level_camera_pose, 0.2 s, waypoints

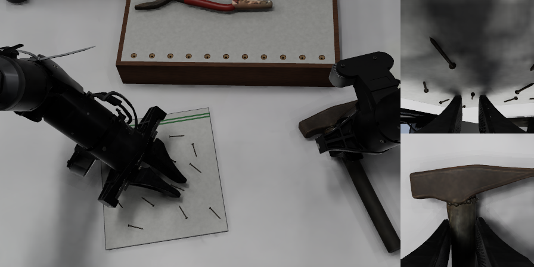R 136 691 324, -33 92 19, 91 26 32, 21. L -99 689 272, 65 69 -31, 43 1 91, 14. Camera 707, -8 89 45, 100 9 0
R534673331467592519591526532021 L475672318565569469543501591014

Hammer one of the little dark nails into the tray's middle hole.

R534673330467593518591526532000 L475673318565570470542500591013
